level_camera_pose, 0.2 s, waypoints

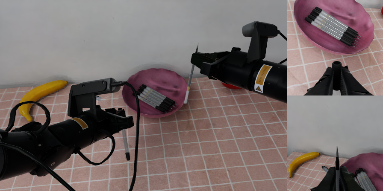R 95 313 410, -65 22 73, 74 43 52, 4. L -85 420 354, 42 55 72, 90 -35 -26, 8. Camera 557, -5 71 70, 100 7 0
R524578353435522573574543552004 L479605339542555572590465474008

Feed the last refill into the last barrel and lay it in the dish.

R523564359424501565552561560000 L491596343560535572580476445000
